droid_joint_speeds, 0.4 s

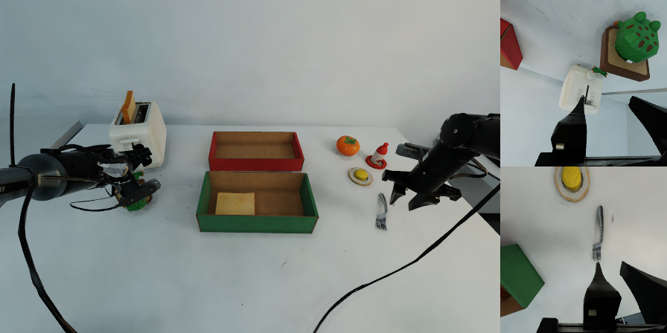R joints -10 96 -70 0 62 13, 333 -357 103, 9 -3 -100, -42 -91 -1, 35. L joints -5 91 -53 71 25 76, 422 343 136, 70 34 -62, -54 82 -17, 77. Camera 15 32 512, 73 -2 -68, -1 -100 2

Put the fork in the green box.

[0.00, 0.00, 0.00, 0.00, 0.00, 0.00, 0.65, 0.04, 0.00, -0.01, -0.08, -0.02, 0.15, 0.22]
